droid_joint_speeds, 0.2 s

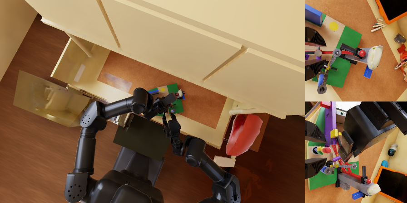R joints -69 -49 64 -123 -115 47 -54, 470 -40 167, 59 39 -70, 55 -83 0, 32. L joints -81 23 -67 -81 121 68 57, 553 0 147, 43 -25 -87, -55 -83 -3, 27. Camera 413 46 1126, 11 4 -99, 38 -93 0

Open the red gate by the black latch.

[0.00, 0.00, 0.00, 0.00, 0.00, 0.00, 0.00, 0.66, 0.01, -0.02, -0.01, 0.02, -0.01, -0.02, 0.01, 1.00]
